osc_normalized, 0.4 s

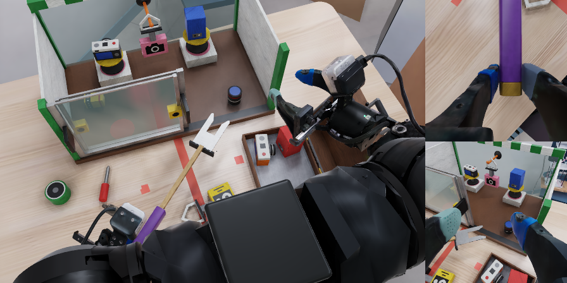R 268 -175 280, 90 39 -21, 40 -92 -1, 54. L 161 133 75, 39 -43 -81, -75 -66 -1, 20. Camera -51 66 787, 45 -16 -88, -34 -94 0

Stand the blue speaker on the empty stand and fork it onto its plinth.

[0.000, 0.000, 0.000, 0.000, 0.000, 0.000, -0.17, -0.043, 0.273, -0.088, 0.006, -0.004, -0.058, 0.85]
